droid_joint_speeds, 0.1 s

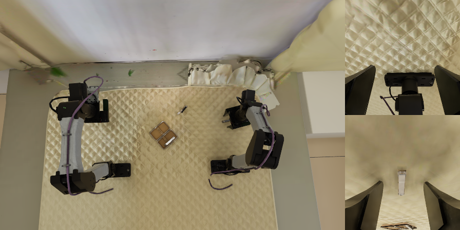R joints -12 96 50 -45 -2 65, 242 -321 13, -2 4 -100, -97 -22 1, 59. L joints 4 83 78 -75 1 5, 242 329 185, 18 0 -98, -1 -100 0, 86. Camera 70 -11 1111, 19 -1 -98, -3 -100 0

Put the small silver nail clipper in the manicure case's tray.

[0.01, -0.01, -0.02, 0.00, 0.00, 0.04, 0.80, 0.00, 0.00, 0.00, 0.00, 0.00, 0.00, 0.00]
